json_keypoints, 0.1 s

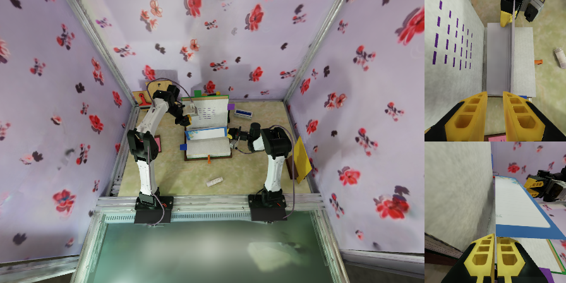R 398 -101 98, 30 95 -9, 2 9 100, 1. L 410 114 202, 5 -52 -85, -100 -8 -2, 22. Camera -167 -2 963, 50 -1 -86, -2 -100 0
{"right": {"points": [362.3, -214.6, 108.8, 398.2, -101.7, 87.3, 398.5, -99.7, 107.7]}, "left": {"points": [403.1, 176.8, 304.2, 388.7, 112.8, 201.6, 430.6, 115.9, 202.3]}}

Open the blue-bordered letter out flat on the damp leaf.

{"right": {"points": [362.3, -214.6, 108.8, 398.2, -101.6, 87.6, 398.5, -99.7, 107.5]}, "left": {"points": [400.6, 176.7, 300.1, 383.3, 112.5, 198.0, 424.8, 115.6, 197.5]}}
